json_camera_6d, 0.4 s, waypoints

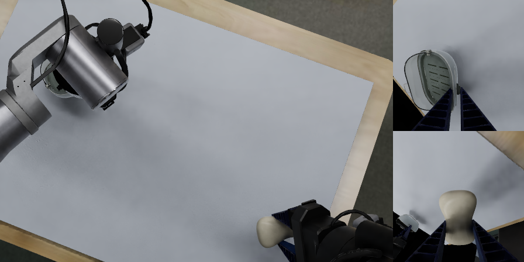R 137 160 986, -35 -13 93, 16 97 20, 44. L -193 -89 1084, -10 0 100, 62 78 6, 16. Camera 1125, 0 -19 -98
{"right": {"position": [0.137, 0.160, 0.986], "rotation": [0.924, -0.219, 0.313, 0.163, 0.967, 0.197], "gripper": 0.044}, "left": {"position": [-0.193, -0.089, 1.084], "rotation": [0.780, -0.621, 0.073, 0.618, 0.784, 0.063], "gripper": 0.016}}

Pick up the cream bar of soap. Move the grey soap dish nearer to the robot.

{"right": {"position": [0.132, 0.143, 0.946], "rotation": [0.769, -0.420, 0.482, 0.136, 0.844, 0.519], "gripper": 0.030}, "left": {"position": [-0.153, -0.004, 1.067], "rotation": [0.536, -0.836, 0.114, 0.830, 0.547, 0.111], "gripper": 0.000}}
